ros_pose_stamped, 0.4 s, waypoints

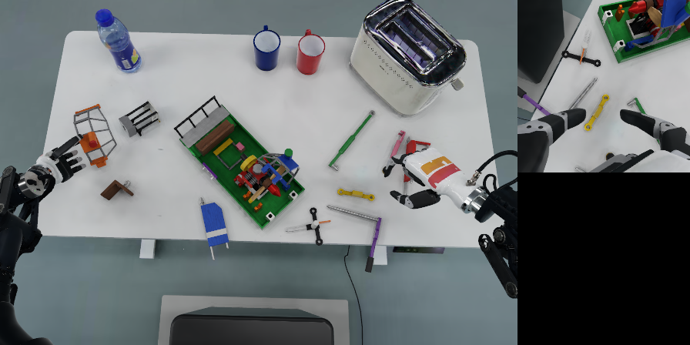R 411 -273 224, -3 55 -84, 90 38 22, 31, tips -8 105 205, -9 159 209, -16 119 145, -37 123 145, -55 128 144. L 535 441 92, 79 -59 -18, 16 48 -86, 6, tips -16 130 182, -10 166 180, 1 134 131, 21 141 129, 39 150 128. Camera 182 -12 1023, 29 1 -96, 4 -100 0
right_pose: {position: {x: 0.4113, y: -0.2732, z: 0.2240}, orientation: {x: -0.504, y: -0.815, z: -0.236, w: 0.162}}
right_gripper: {position: 0.0311}
right_thumb: {thumb_x: -0.0076, thumb_y: 0.1050, thumb_z: 0.2046}
right_index: {index_x: -0.0089, index_y: 0.1593, index_z: 0.2085}
right_middle: {middle_x: -0.0161, middle_y: 0.1191, middle_z: 0.1449}
right_ring: {ring_x: -0.0365, ring_y: 0.1234, ring_z: 0.1448}
right_little: {little_x: -0.0550, little_y: 0.1281, little_z: 0.1442}
left_pose: {position: {x: 0.5346, y: 0.4409, z: 0.0918}, orientation: {x: -0.165, y: 0.751, z: -0.482, w: 0.419}}
left_gripper: {position: 0.0062}
left_thumb: {thumb_x: -0.0164, thumb_y: 0.1302, thumb_z: 0.1818}
left_index: {index_x: -0.0102, index_y: 0.1655, index_z: 0.1801}
left_middle: {middle_x: 0.0011, middle_y: 0.1342, middle_z: 0.1309}
left_ring: {ring_x: 0.0206, ring_y: 0.1410, ring_z: 0.1294}
left_little: {little_x: 0.0386, little_y: 0.1500, little_z: 0.1284}

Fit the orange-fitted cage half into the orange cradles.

right_pose: {position: {x: 0.4113, y: -0.2730, z: 0.2241}, orientation: {x: -0.504, y: -0.815, z: -0.236, w: 0.163}}
right_gripper: {position: 0.0366}
right_thumb: {thumb_x: -0.0076, thumb_y: 0.1052, thumb_z: 0.2045}
right_index: {index_x: -0.0089, index_y: 0.1592, index_z: 0.2085}
right_middle: {middle_x: -0.0161, middle_y: 0.1191, middle_z: 0.1448}
left_pose: {position: {x: 0.4604, y: 0.3471, z: 0.1690}, orientation: {x: -0.150, y: 0.751, z: -0.495, w: 0.410}}
left_gripper: {position: 0.0000}
